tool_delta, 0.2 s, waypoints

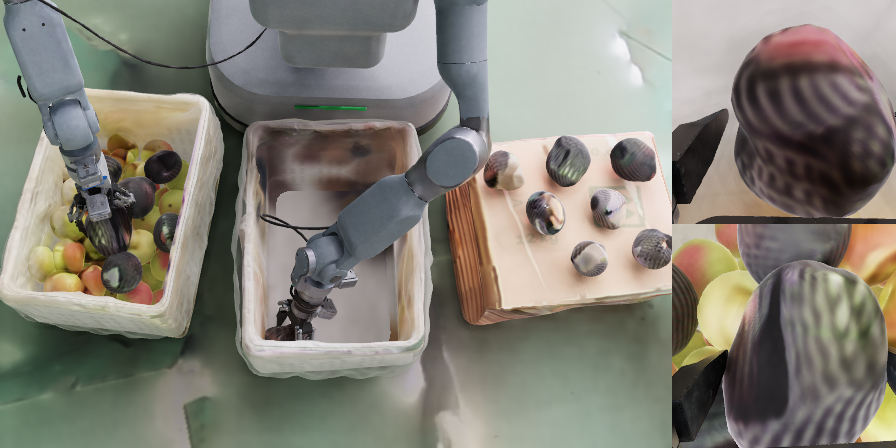R -452 1734 613, 6 92 -39, -93 -9 -36, 92. L -76 1883 399, -30 87 -40, 40 -27 -88, 92. Camera 1924, 2 94 34, 100 -2 0

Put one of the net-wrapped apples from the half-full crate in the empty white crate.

R502499499501500500493 L500500500500500500499
